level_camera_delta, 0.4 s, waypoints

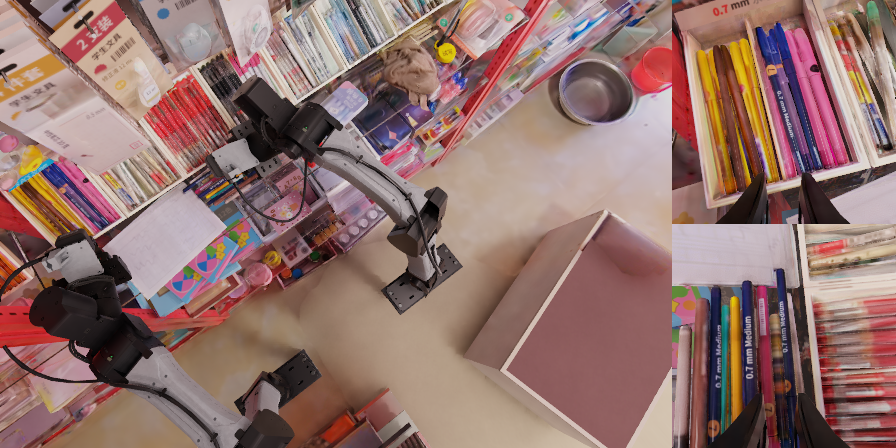R -207 739 291, -73 68 -8, -49 -44 75, 17. L -451 706 120, -50 37 79, 87 21 45, 18. Camera 802, 0 98 22, 100 0 0

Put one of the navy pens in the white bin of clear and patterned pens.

R499518495494496494501 L500500500501499500499
